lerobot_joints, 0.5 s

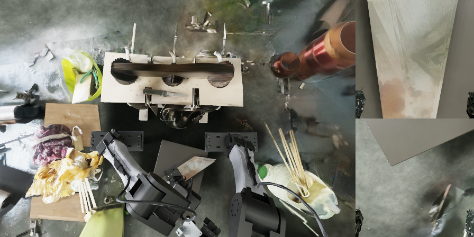R joints 160 123 77 -45 0 109, -354 -107 409, 1 -1 -100, 78 -63 1, 94. L joints -126 139 56 -8 -1 109, -180 -13 256, 1 2 -100, 83 56 2, 94. Camera -2 -11 1192, 13 0 -99, 1 -100 0
{"right_j1.pos": 160.3, "right_j2.pos": 122.5, "right_j3.pos": 77.3, "right_j4.pos": -45.0, "right_j5.pos": -0.5, "right_j6.pos": 108.8, "right_grip.pos": 100, "left_j1.pos": -126.4, "left_j2.pos": 138.8, "left_j3.pos": 55.9, "left_j4.pos": -8.0, "left_j5.pos": -0.6, "left_j6.pos": 109.3, "left_grip.pos": 100}

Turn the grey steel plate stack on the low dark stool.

{"right_j1.pos": 160.3, "right_j2.pos": 122.5, "right_j3.pos": 77.3, "right_j4.pos": -45.0, "right_j5.pos": -0.4, "right_j6.pos": 108.8, "right_grip.pos": 100, "left_j1.pos": -126.7, "left_j2.pos": 143.8, "left_j3.pos": 58.2, "left_j4.pos": -4.7, "left_j5.pos": -0.6, "left_j6.pos": 110.4, "left_grip.pos": 100}
